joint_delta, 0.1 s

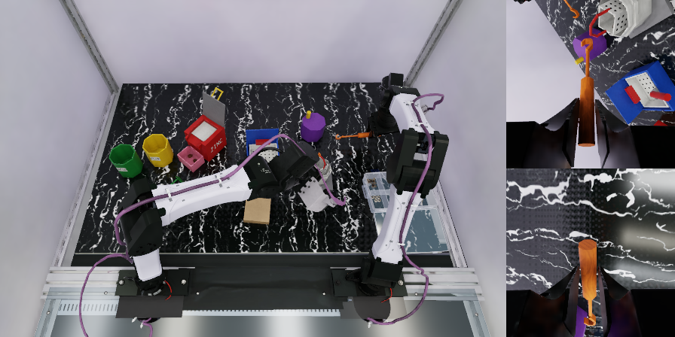R joints -10 128 109 -55 11 78, 484 -384 65, 22 -23 -95, -98 -6 -21, 16. L joints -65 103 90 -30 -14 84, 284 -111 218, 52 -54 -66, -37 56 -75, 16. Camera -176 11 952, 51 1 -86, 0 -100 -1

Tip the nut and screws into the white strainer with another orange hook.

R516381388667475419484 L501505492510511503484
